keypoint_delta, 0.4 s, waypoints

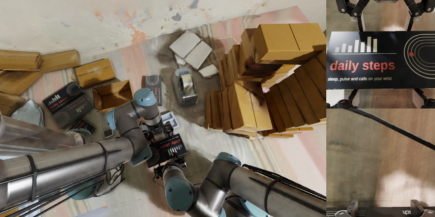R 7 733 8, -8 96 28, -94 3 -35, 87. L -35 733 123, 15 93 -35, -94 2 -35, 87. Camera 761, -3 93 37, 100 3 0

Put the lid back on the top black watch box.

R497482538489501500498496501 L496482534492498497499502502
